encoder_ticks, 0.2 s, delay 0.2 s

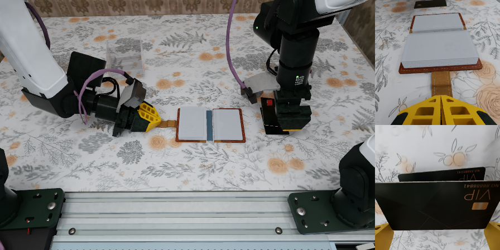R joints 18 88 48 -53 8 -62, 216 -242 44, -1 -14 -99, 100 -9 0, 85. L joints -28 114 25 43 59 45, 216 53 13, -3 -93 -37, -100 5 -4, 0. Camera -161 -33 457, 63 2 -77, 0 -100 -2
2253,3050,2597,1441,2136,1342,85,1733,3344,2332,2537,2722,2555,0

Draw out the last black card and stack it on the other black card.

2195,3060,2534,1526,2139,1236,81,1732,3338,2323,2502,2703,2555,0
